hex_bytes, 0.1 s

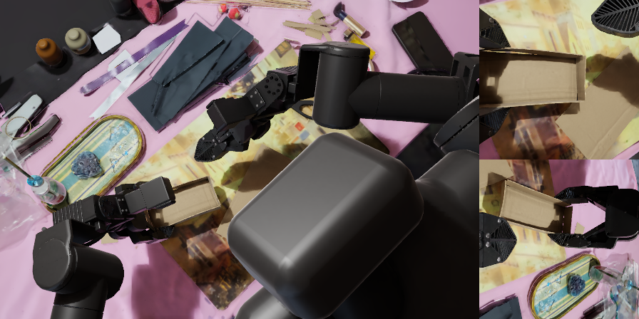R -72 1103 235, -61 71 -35, -49 1 87, 0. L -150 1160 130, 40 91 14, 35 0 -94, 69. Camera 1204, 0 98 20, 100 0 0

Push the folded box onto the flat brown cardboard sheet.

8038097FE800800800FFF7FE7FE7F4800800800766
